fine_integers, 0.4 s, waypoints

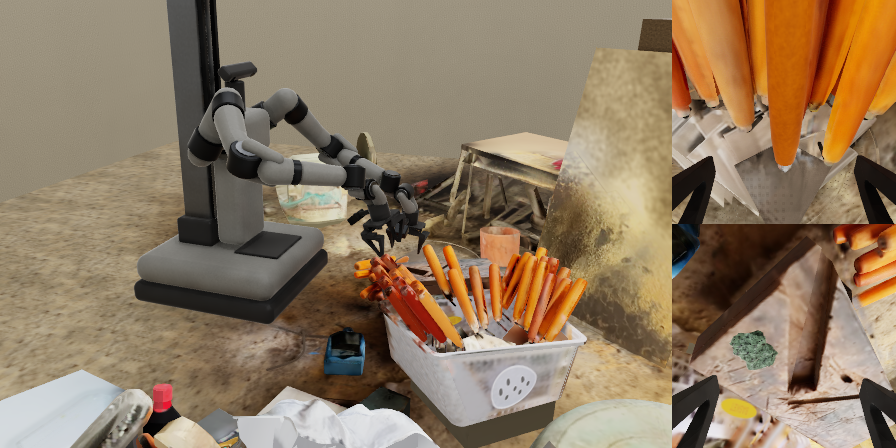R 510 -110 294, 27 11 -96, 30 94 19, 89. L 486 210 162, -8 -1 -100, -99 7 8, 89. Camera 897 -1664 941, -31 89 -34, 94 33 0
50969,-11044,29397,4720,28473,2199,8943,48647,21018,16207,21039,-22454,-797,8911

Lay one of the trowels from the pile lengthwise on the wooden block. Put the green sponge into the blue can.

51787,-12207,28597,1287,29157,576,8938,48631,21007,16191,21033,-22444,-809,8911
